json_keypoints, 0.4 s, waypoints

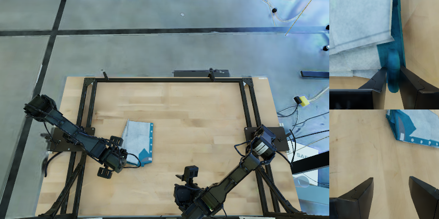R -213 -32 96, 48 55 -68, 86 -14 49, 38. L -108 266 46, 4 -12 -99, -96 25 -7, 12. Camera -298 38 1049, 41 -1 -91, -1 -100 1
{"right": {"points": [-270.8, -97.9, 177.6, -238.0, -27.8, 81.4, -188.0, -35.9, 110.3]}, "left": {"points": [-112.1, 280.7, 164.9, -123.2, 270.2, 44.8, -92.5, 262.1, 46.9]}}

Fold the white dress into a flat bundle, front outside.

{"right": {"points": [-270.9, -98.0, 177.6, -238.2, -28.0, 81.3, -188.1, -36.0, 110.2]}, "left": {"points": [-113.3, 275.7, 201.6, -104.5, 258.0, 82.8, -85.3, 253.9, 86.6]}}
